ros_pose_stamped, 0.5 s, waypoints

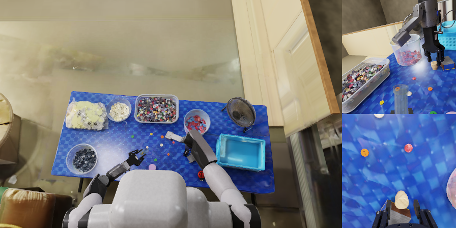R 330 -139 42, -1 -1 -100, 87 -50 0, 41. L 311 125 84, 62 -73 -29, -79 -56 -25, 25. Camera 58 -22 1419, 34 -2 -94, -2 -100 1
right_pose: {position: {x: 0.3299, y: -0.1389, z: 0.0422}, orientation: {x: 0.866, y: 0.500, z: -0.004, w: 0.002}}
right_gripper: {position: 0.0414}
left_pose: {position: {x: 0.3113, y: 0.1250, z: 0.0838}, orientation: {x: 0.678, y: -0.431, z: 0.568, w: 0.178}}
left_gripper: {position: 0.0249}

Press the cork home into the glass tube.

right_pose: {position: {x: 0.3311, y: -0.1367, z: 0.0305}, orientation: {x: 0.866, y: 0.500, z: -0.001, w: 0.000}}
right_gripper: {position: 0.0416}
left_pose: {position: {x: 0.3113, y: 0.1251, z: 0.0837}, orientation: {x: 0.677, y: -0.432, z: 0.568, w: 0.178}}
left_gripper: {position: 0.0000}
